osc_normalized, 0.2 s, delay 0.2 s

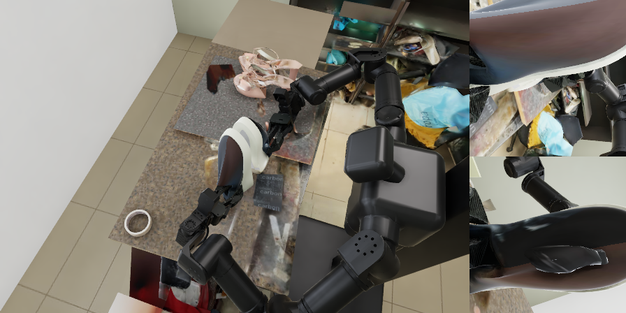R 375 -72 171, 15 99 -5, 92 -16 -37, 14. L 431 103 189, -28 -90 -34, -94 32 -8, 22. Camera 297 515 1101, 17 -49 -86, -94 -33 0

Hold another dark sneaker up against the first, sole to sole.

[-0.013, 0.000, 0.003, 0.002, -0.015, 0.011, 1.00, -0.001, -0.013, 0.000, 0.003, -0.017, -0.013, 1.00]
